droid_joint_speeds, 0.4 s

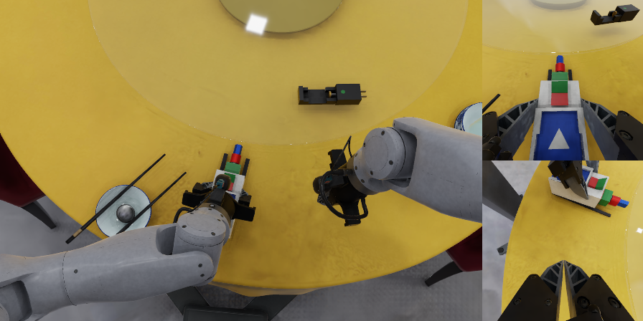R joints 19 -43 -62 -99 43 2 37, 340 -190 92, -8 33 -94, 97 23 0, 0. L joints 67 -61 -16 -109 -78 20 71, 357 1 41, 61 -9 -79, -16 -99 -1, 62. Camera 130 -48 940, 31 3 -95, 8 -100 0

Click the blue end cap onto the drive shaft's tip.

[0.00, 0.00, 0.00, 0.00, 0.00, 0.00, 0.00, 1.00, 0.03, -0.04, -0.01, 0.06, 0.02, -0.06, 0.02, 0.40]
